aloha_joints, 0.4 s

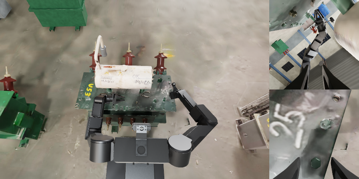R joints -50 46 70 -69 -71 -1 49, 534 -318 -5, 35 17 -92, 34 -94 -4, 50. L joints 23 -20 -7 87 118 67 -73, 427 124 114, 6 -99 -13, 76 -3 65, 22. Camera -93 44 1251, 47 -1 -88, 2 -100 2
[0.407, -0.355, -0.126, 1.512, 2.062, 1.166, -1.280, 0.22, -0.872, 0.800, 1.215, -1.204, -1.238, -0.023, 0.847, 0.50]

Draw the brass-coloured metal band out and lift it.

[0.405, -0.355, -0.119, 1.517, 2.066, 1.160, -1.283, 0.22, -0.875, 0.800, 1.214, -1.203, -1.239, -0.021, 0.847, 0.50]
